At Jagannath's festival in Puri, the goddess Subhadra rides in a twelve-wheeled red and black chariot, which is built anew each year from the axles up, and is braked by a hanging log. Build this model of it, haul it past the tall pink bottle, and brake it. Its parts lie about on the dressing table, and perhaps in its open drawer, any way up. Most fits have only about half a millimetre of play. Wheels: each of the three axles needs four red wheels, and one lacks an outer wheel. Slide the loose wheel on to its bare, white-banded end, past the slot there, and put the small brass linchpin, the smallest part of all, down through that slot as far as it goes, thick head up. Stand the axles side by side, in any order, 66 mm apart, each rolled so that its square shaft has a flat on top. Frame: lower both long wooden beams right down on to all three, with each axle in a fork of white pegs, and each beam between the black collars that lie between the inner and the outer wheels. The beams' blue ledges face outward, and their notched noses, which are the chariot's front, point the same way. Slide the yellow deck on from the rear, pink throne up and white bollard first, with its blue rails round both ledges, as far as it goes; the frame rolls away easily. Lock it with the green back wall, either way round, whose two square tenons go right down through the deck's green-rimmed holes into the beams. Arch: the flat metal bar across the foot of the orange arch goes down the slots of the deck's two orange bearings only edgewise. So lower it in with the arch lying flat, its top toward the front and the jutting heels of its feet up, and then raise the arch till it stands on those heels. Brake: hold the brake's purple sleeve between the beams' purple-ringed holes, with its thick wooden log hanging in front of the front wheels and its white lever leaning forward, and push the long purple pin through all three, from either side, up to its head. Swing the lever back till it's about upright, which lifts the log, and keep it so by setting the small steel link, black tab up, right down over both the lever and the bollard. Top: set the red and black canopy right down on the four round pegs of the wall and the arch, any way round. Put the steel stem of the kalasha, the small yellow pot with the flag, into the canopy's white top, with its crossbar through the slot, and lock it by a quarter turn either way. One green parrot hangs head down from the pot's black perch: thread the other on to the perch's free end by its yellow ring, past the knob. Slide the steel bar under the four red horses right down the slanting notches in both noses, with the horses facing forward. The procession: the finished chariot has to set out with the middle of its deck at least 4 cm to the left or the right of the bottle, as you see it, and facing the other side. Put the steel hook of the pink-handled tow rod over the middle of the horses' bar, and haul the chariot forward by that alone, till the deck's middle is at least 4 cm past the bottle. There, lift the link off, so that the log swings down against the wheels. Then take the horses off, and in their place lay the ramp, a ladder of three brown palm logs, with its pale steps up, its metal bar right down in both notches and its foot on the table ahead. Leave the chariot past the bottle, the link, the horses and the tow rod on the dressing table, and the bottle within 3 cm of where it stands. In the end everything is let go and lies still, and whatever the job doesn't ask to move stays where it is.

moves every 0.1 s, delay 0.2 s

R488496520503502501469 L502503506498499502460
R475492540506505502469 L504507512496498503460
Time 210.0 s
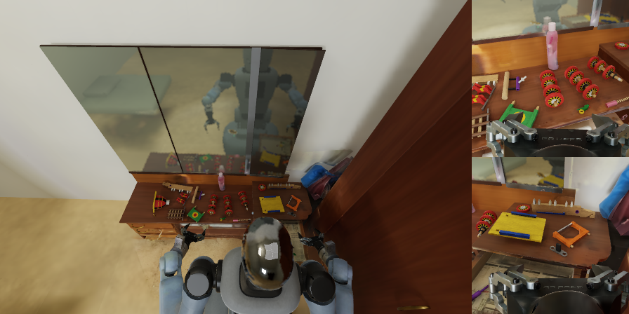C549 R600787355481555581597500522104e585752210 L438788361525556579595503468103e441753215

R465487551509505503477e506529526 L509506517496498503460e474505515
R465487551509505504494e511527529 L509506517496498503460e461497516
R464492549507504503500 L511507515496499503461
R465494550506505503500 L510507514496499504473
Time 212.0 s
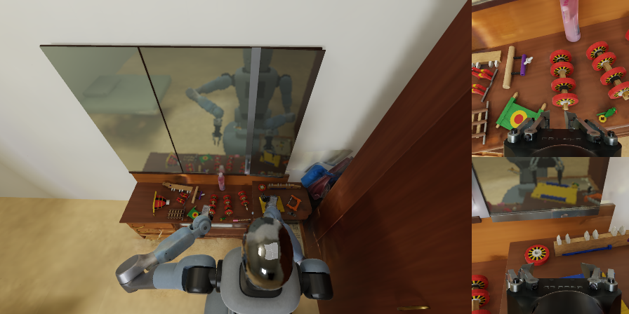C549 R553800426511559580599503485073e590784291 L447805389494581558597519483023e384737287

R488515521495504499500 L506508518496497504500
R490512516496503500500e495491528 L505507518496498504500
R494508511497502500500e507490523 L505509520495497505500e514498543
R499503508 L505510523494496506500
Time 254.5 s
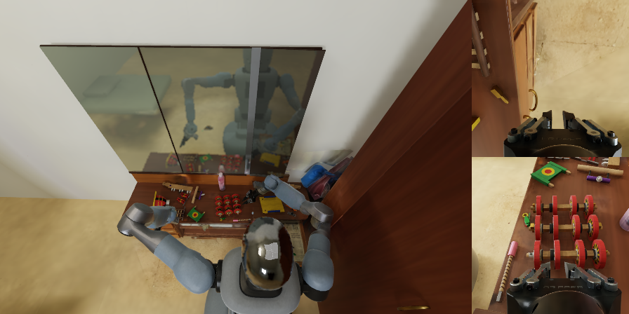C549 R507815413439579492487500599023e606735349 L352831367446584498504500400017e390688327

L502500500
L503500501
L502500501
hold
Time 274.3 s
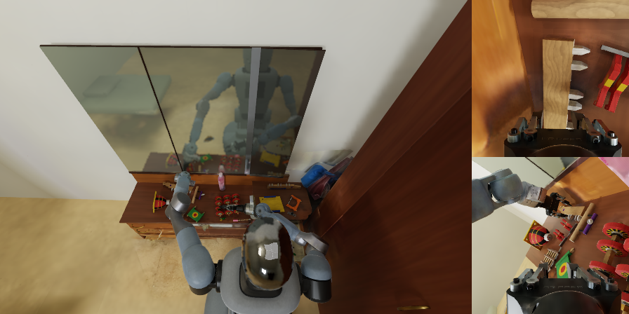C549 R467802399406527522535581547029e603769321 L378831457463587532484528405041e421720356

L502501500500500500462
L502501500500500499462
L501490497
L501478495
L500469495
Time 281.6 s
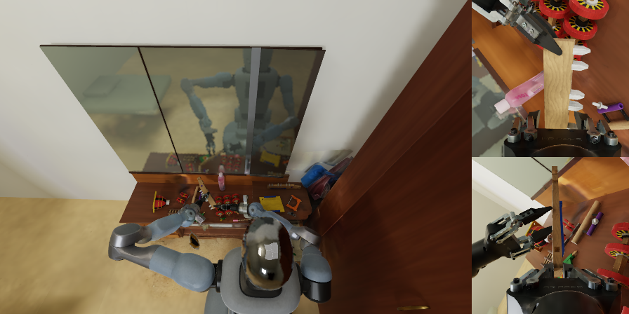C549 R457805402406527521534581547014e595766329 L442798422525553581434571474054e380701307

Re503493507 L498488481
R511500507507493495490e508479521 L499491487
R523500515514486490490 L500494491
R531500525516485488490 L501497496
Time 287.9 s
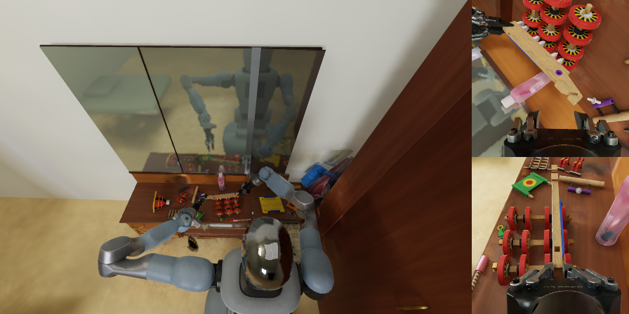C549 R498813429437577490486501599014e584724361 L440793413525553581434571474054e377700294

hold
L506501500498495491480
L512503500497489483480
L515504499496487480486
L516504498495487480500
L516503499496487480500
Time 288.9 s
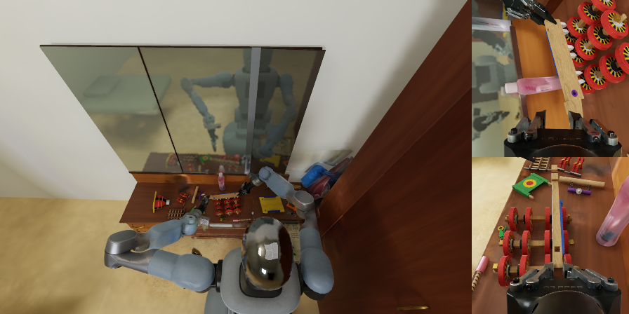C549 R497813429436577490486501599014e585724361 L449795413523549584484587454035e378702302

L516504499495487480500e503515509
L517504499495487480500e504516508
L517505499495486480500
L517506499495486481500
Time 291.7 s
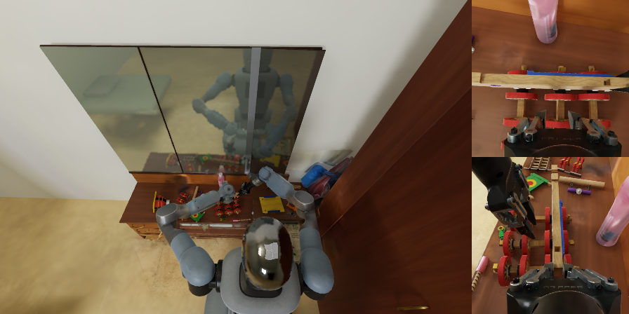C549 R497813429436577490486501599014e585724361 L480818415496596527599500514035e409728345

hold
L499509503
L500516505
L499515502
L499513500
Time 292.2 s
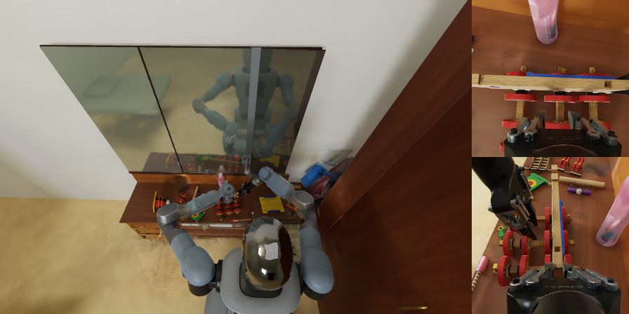C549 R497813429436577490486501599014e585724361 L480819416496596527599500515035e410728345

L500512502e505498504
L500512501e505498505
L499506502
L499505503
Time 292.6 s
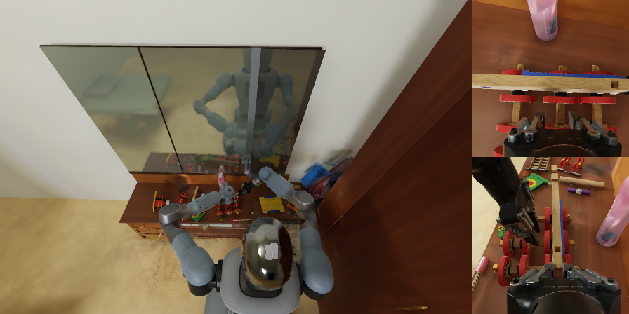C549 R497813429436577490486501599014e585724361 L480825417496596526599500515035e411729346

L500506503
L500507501
L500508500
L500508500
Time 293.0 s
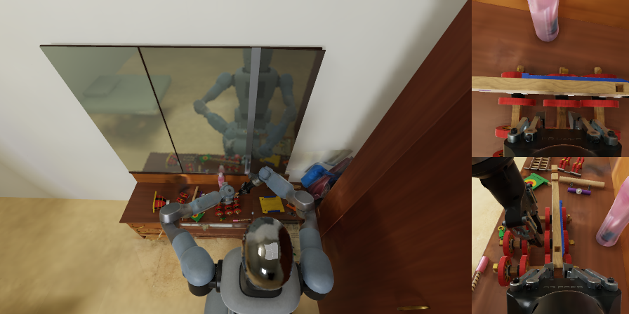C549 R497813429436577490486501599014e585724361 L479826418496596526599500515035e412729346

L499505500500500501484
L500503499500500501484
L500501500500500500489
L500501500
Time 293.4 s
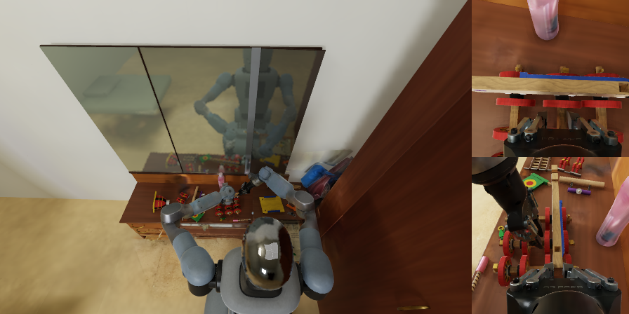C549 R497813429436577490486501599014e585724361 L479828418496596526599500515026e413730347

hold
hold
hold
L500501500500500500481
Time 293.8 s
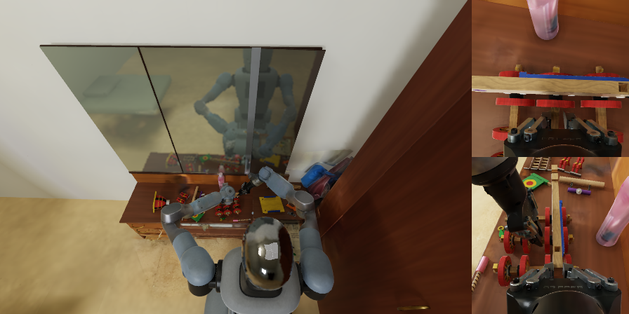C549 R497813429436577490486501599014e585724361 L479828418496596526599500515019e413730347

L500500500500500500481
L500500500500500500489
L500500500500500500489
L500500500500500500489
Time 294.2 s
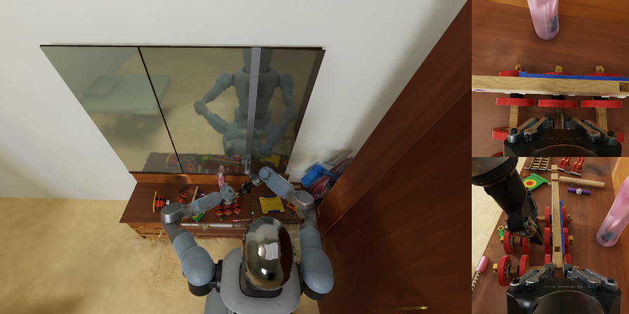C549 R497813429436577490486501599014e585724361 L479829418496596526599500515012e413730347

hold
hold
hold
Le501496503
Le501495503
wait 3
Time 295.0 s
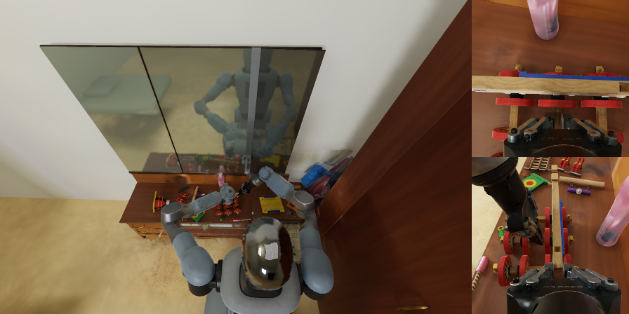C549 R497813429436577490486501599014e585724361 L479829418496596526599500515012e413729347

L501500501
hold
L501500501500500500514
hold
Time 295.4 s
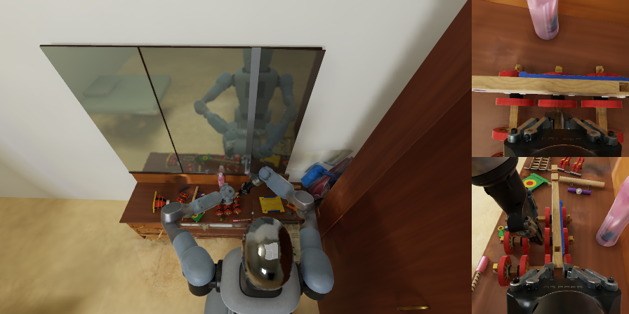C549 R497813429436577490486501599014e585724361 L479829418496596526599500515012e413729347

hold
L501499501500500500492
L501499501500500500489
L500499500500500500492
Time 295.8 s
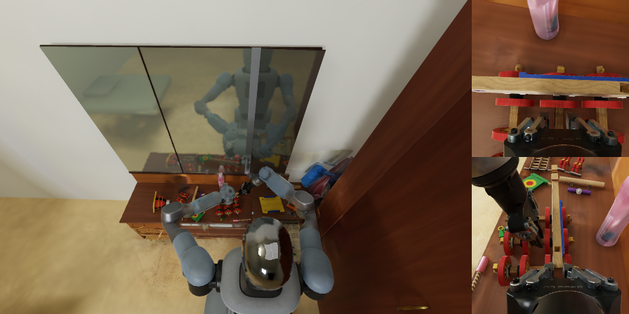C549 R497813429436577490486501599014e585724361 L479829418495596526599501515023e413729348

L500500500
hold
hold
hold
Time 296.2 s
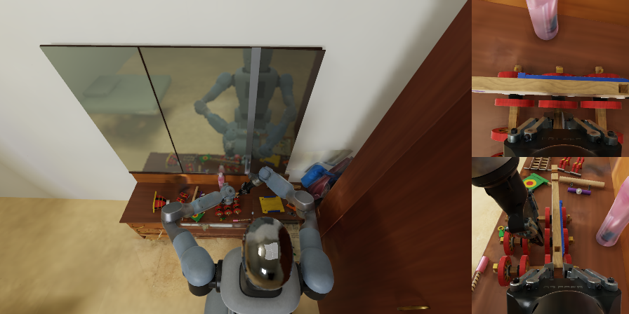C549 R497813429436577490486501599014e585724361 L479829418495596526599501515014e413729348

R499501501501500499490 L500500500500500500511
R497501501 L500500500500500500511
R496502501 L500500500500500500508
R496502501501499499490
R497503502
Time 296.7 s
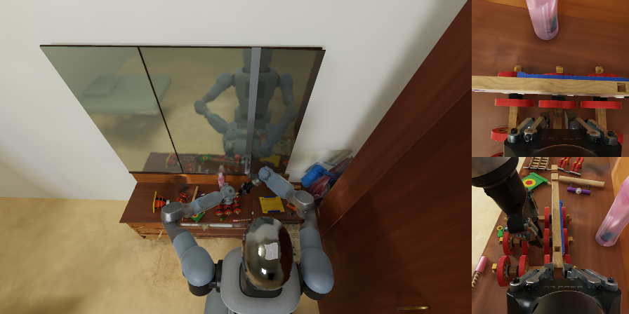C549 R497813429437577491486501599014e584724361 L479829418495596526599501515023e413729348

R497502502
R498503502 L501485496
R499505500 L501470492
R500506499 L497461492
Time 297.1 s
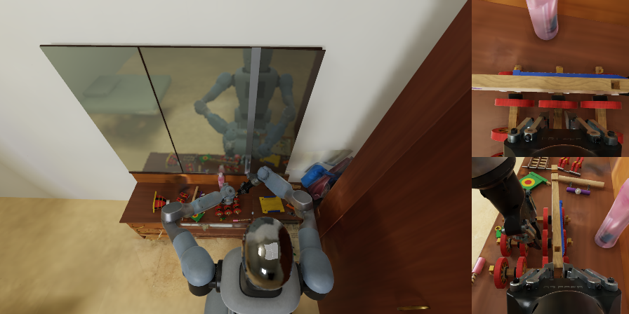C549 R496814430437577491486500599014e582724361 L479828418495596526599501515024e413728347

R500506499 L492462490
R500504500 L471472489
R500503500 L456480489
L455488490
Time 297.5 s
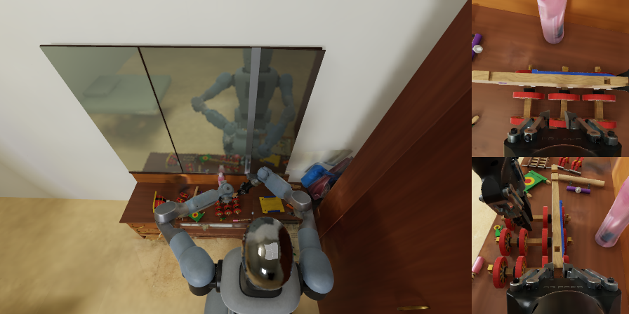C549 R496815430437577491486500599014e582725361 L475815414495596526599501515024e407723344

L468491492
R499501499 L479493495
L481495497
L489496498e493489494
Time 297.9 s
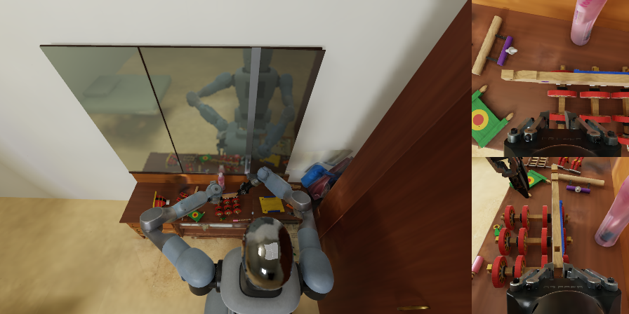C549 R496815430437577491486500599014e581725361 L459811410495596526599501515024e396718334

L492497498e495489497
L497498499
Re502504498
Re502504498
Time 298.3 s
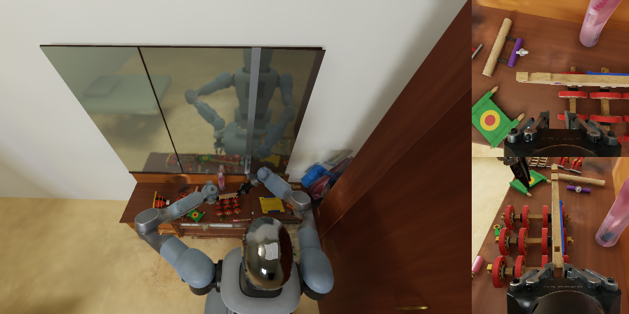C549 R496815430438578491485500599014e581725361 L455809409495596526599501515024e393715332

hold
hold
hold
hold
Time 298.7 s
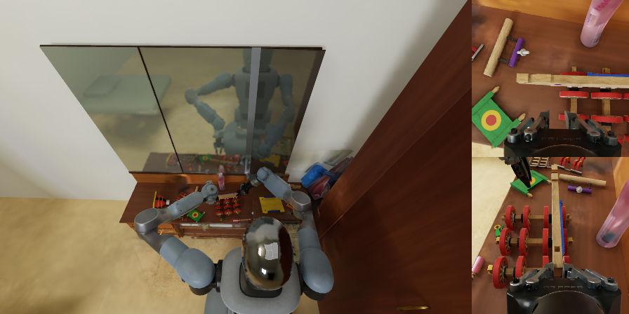C549 R495816429437577491485500599014e581726361 L455809409495596526599501515024e393715331

hold
hold
hold
hold
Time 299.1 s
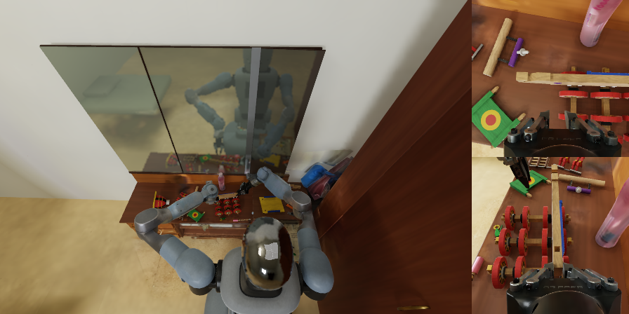C549 R495815430437577491485500599014e581726361 L455809409495596526599501515024e393715331

R501502499
R501503499
R501503499
R501503499
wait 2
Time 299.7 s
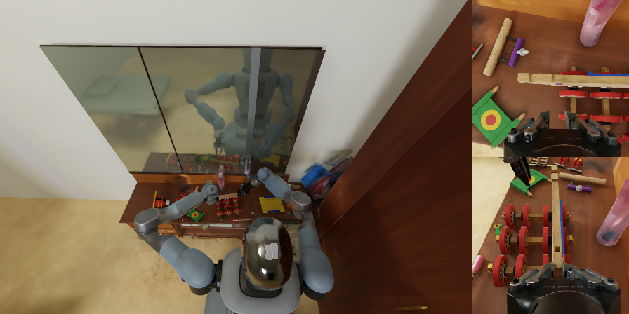C549 R496816429438578491485500599014e581727361 L455809409495596526599501515024e393715331

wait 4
R499501500
R499502501
R499503501
R499503500
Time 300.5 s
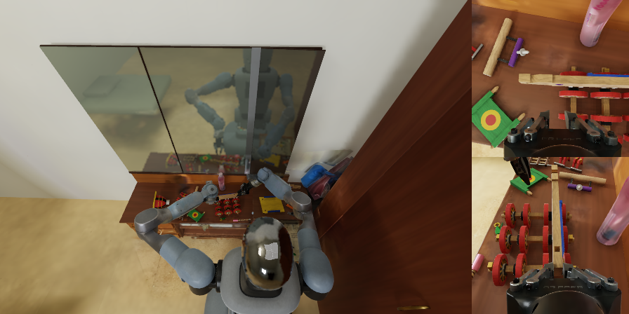C549 R496817429437578491485500599014e581727361 L455809409495596526599501515024e393715331

R499504500
R499504500
R500505500
R501505500
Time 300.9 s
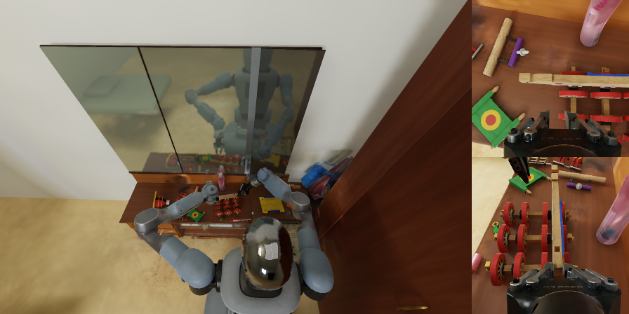C549 R496818430437577491485500599014e580728361 L455809409495596526599501515024e393715331

R501506500
R501506500
R499506500
R499505500
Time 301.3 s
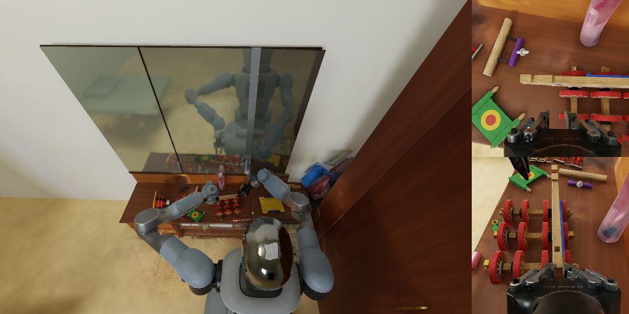C549 R496820430437578491485500599014e579729360 L455809409495596526599501515024e393715331

R500506500
R501506500
R500504500
R500502500
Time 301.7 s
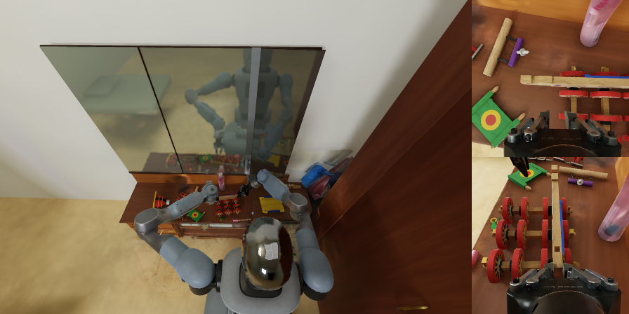C549 R496822430437577491485500599014e578730360 L455809409495596526599501515024e393715331

R501502500
R502502500
R502502500
R501502500
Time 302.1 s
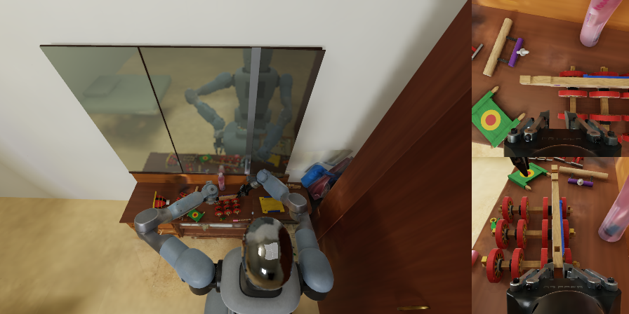C549 R495822430437577491485500599014e577730360 L455809409495596526599501515024e393715331

R501502500
R501502500
R502502500
R502502500
R502502500
R502502500
R502502500
R501501499 L499500499506507504506
R502499499 L497501498513513508506
R502500499500500499514 L498504492514515510500
R501500499500500499506 L500505490513516510500
L501504492511513507500
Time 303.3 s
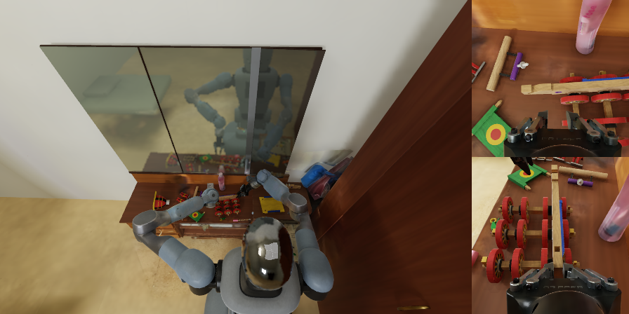C549 R496822430437577491485500599014e577730360 L453808410491591540600508504029e391715329

L500505492507509505500
L499503495507508505500
L499502496507508505500
R510487502 L498504494507507505500
